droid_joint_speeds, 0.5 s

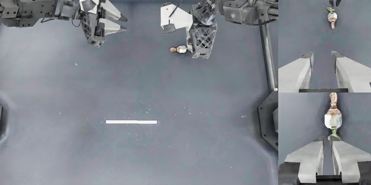R joints -44 13 24 7 52 -46, 227 -177 41, -8 9 -99, 100 0 -8, 6. L joints 46 19 25 -101 42 130, 262 27 106, 0 -90 -45, -100 1 -1, 24. Camera -141 -7 810, 28 -2 -96, 0 -100 2

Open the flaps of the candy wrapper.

[0.05, 0.04, -0.06, -0.15, 0.04, 0.17, 1.00, 0.00, 0.00, 0.01, -0.01, 0.00, 0.02, 0.62]
